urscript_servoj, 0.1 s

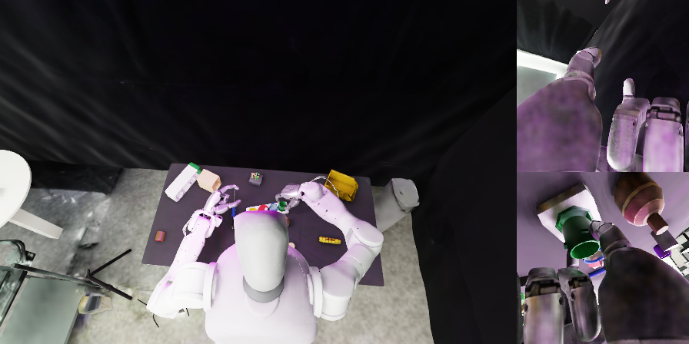R joints 68 -41 7 75 -118 13 27, 455 -96 55, -17 20 -96, -75 -66 0, 34, tips -45 -74 199, -45 -120 200, -25 -78 97, -4 -80 91, 14 -84 82. L joints -1 -34 80 107 -87 -2 18, 416 126 241, 23 -97 -7, 97 22 13, 50, tips -48 73 195, -47 135 196, -22 83 95, -3 85 90, 15 90 78. Camera -93 -1 1357, 50 3 -87, 4 -100 -1
servoj([1.1953, -0.7193, 0.1258, 1.3064, -2.0518, 0.2255, 0.4771]) # right
rq_move(164) # right
set_thumb([-0.045, -0.074, 0.199]) # right
set_index([-0.045, -0.120, 0.200]) # right
set_middle([-0.025, -0.078, 0.097]) # right
set_ring([-0.004, -0.080, 0.091]) # right
set_little([0.014, -0.084, 0.082]) # right
servoj([-0.0102, -0.5864, 1.3997, 1.8750, -1.5181, -0.0405, 0.3091]) # left
rq_move(122) # left
set_thumb([-0.048, 0.073, 0.195]) # left
set_index([-0.047, 0.135, 0.196]) # left
set_middle([-0.022, 0.083, 0.095]) # left
set_ring([-0.003, 0.085, 0.090]) # left
set_little([0.015, 0.090, 0.078]) # left

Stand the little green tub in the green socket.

servoj([1.1899, -0.7140, 0.1238, 1.2964, -2.0557, 0.2171, 0.4782]) # right
rq_move(201) # right
set_little([0.014, -0.085, 0.082]) # right
rq_move(112) # left
set_thumb([-0.047, 0.073, 0.195]) # left
set_index([-0.047, 0.134, 0.196]) # left
